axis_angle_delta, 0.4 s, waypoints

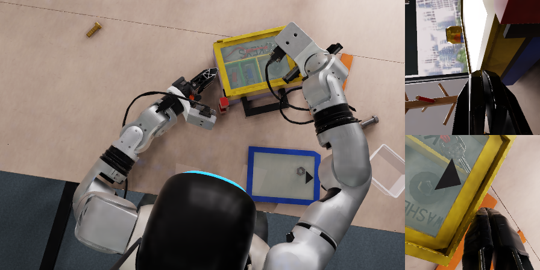R 428 -94 71, 47 21 -86, 82 -46 34, 0. L 340 73 69, 85 -50 -16, -14 8 -99, 2. Camera 56 7 920, 17 6 -98, 30 -95 0

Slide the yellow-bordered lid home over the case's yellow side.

right position: 0.0 0.0 0.0; rotation: -0.41 -0.36 -0.84 0.5
left position: 0.1 -0.4 0.0; rotation: -0.78 -0.25 0.57 0.5; gripper: 0.0
